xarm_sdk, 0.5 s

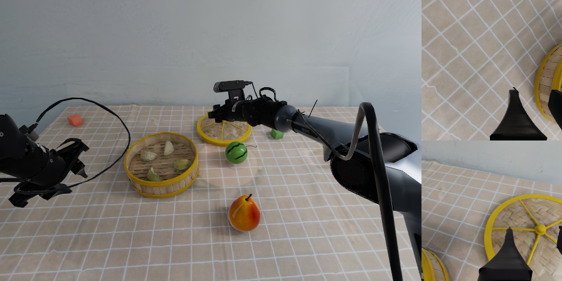R 599 -20 119, 77 33 -54, 36 -93 -6, 48. L 296 322 139, 41 3 -91, 73 -61 31, 35. Camera 12 33 502, 75 -2 -66, -2 -100 2
right.set_servo_cartesian([599.2, -20.4, 119.5, -174.0, -57.1, 16.3])
right.set_gripper_position(409)
left.set_servo_cartesian([296.3, 322.4, 139.0, 161.5, -15.6, 55.6])
left.set_gripper_position(295)

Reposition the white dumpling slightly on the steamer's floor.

right.set_servo_cartesian([614.1, -43.8, 84.7, -177.7, -58.5, 19.9])
right.set_gripper_position(420)
left.set_servo_cartesian([296.4, 322.4, 139.1, 161.5, -15.6, 55.5])
